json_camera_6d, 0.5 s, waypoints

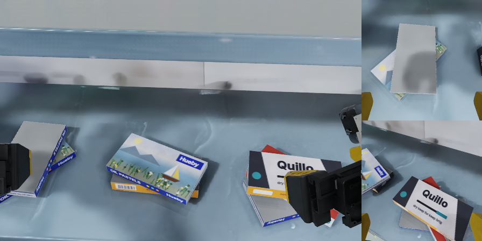R 191 59 489, -34 -22 91, 92 -28 28, 93. L -278 56 540, 13 -5 99, 99 1 -13, 93. Camera 558, 0 -70 -72
{"right": {"position": [0.191, 0.059, 0.489], "rotation": [-0.193, -0.934, -0.301, 0.919, -0.279, 0.277], "gripper": 0.093}, "left": {"position": [-0.278, 0.056, 0.540], "rotation": [0.001, -0.999, -0.047, 0.991, 0.007, -0.130], "gripper": 0.093}}

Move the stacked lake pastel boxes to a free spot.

{"right": {"position": [0.016, 0.041, 0.575], "rotation": [-0.569, -0.737, -0.364, 0.558, -0.672, 0.487], "gripper": 0.093}, "left": {"position": [-0.279, 0.041, 0.620], "rotation": [0.120, -0.989, 0.085, 0.992, 0.117, -0.049], "gripper": 0.093}}
